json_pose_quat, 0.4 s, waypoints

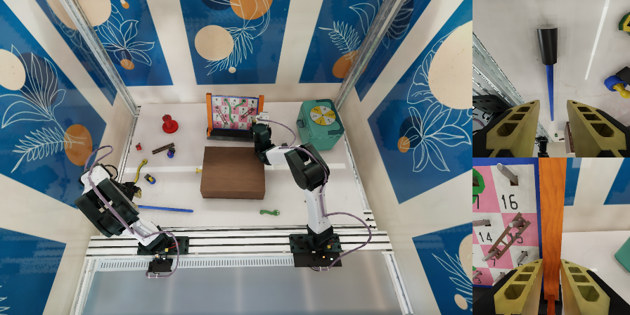R 542 -110 118, 97 -5 -23, -5 -100 -1, 22. L 171 426 64, -3 -25 -97, 99 -11 0, 37. Camera -146 7 973, 50 0 -87, -2 -100 -1
{"right": {"position": [0.542, -0.110, 0.118], "rotation": [0.011, 0.785, -0.025, 0.619], "gripper": 0.022}, "left": {"position": [0.171, 0.426, 0.064], "rotation": [0.085, 0.740, 0.661, -0.096], "gripper": 0.037}}

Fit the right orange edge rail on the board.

{"right": {"position": [0.539, -0.111, 0.112], "rotation": [0.017, 0.782, -0.029, 0.622], "gripper": 0.000}, "left": {"position": [0.172, 0.426, 0.064], "rotation": [0.084, 0.739, 0.661, -0.092], "gripper": 0.038}}
